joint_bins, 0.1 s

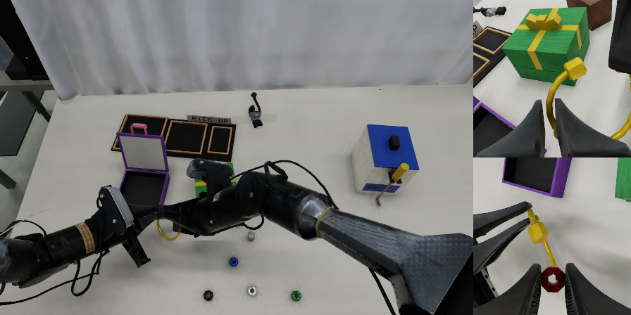R joints 46 120 -82 44 33 5, 289 127 100, 6 62 -78, 17 -78 -61, 17. L joints 11 105 -24 65 -54 -1, 319 190 82, 61 -63 -48, -78 -58 -23, 4. Camera 75 18 655, 56 3 -83, 5 -100 0

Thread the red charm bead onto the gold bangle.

128 128 128 128 128 128 8 128 128 128 128 128 128 0
